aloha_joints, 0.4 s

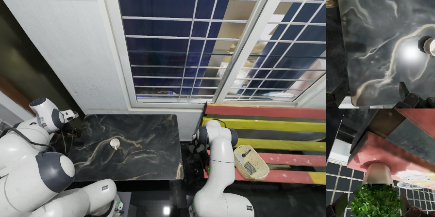R joints -3 65 -5 -107 -33 121 -11, 311 -474 -192, -68 -45 -58, 56 -83 -2, 88. L joints 26 -14 12 -139 4 125 34, 357 588 246, 0 -1 -100, 1 -100 1, 87. Camera -47 -20 1081, 64 0 -77, 4 -100 3
[0.450, -0.248, 0.212, -2.430, 0.073, 2.174, 0.601, 1.00, -0.049, 1.137, -0.086, -1.864, -0.570, 2.107, -0.194, 1.00]

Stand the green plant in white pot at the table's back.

[0.450, -0.248, 0.212, -2.430, 0.073, 2.174, 0.601, 1.00, -0.049, 1.187, -0.110, -1.860, -0.598, 2.169, -0.175, 1.00]
